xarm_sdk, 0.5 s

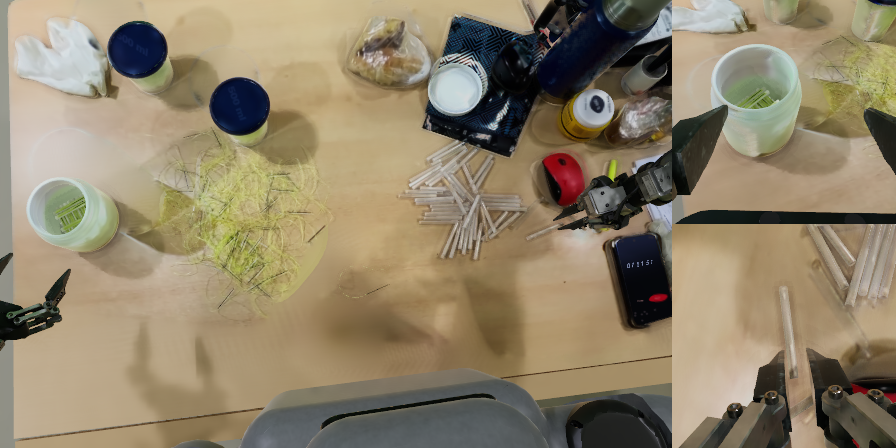R 289 -380 23, -12 48 -87, 97 25 1, 16. L 303 457 208, 75 -31 -59, -38 -93 1, 88. Camera 166 41 1046, 17 -2 -99, -13 -99 0
right.set_servo_cartesian([289.1, -380.1, 23.3, 179.4, -29.9, 105.0])
right.set_gripper_position(155)
left.set_servo_cartesian([302.7, 457.2, 207.8, 179.3, -54.0, -21.7])
left.set_gripper_position(850)

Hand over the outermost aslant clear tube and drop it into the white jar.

right.set_servo_cartesian([287.9, -376.6, 13.1, 179.5, -29.9, 105.1])
right.set_gripper_position(164)
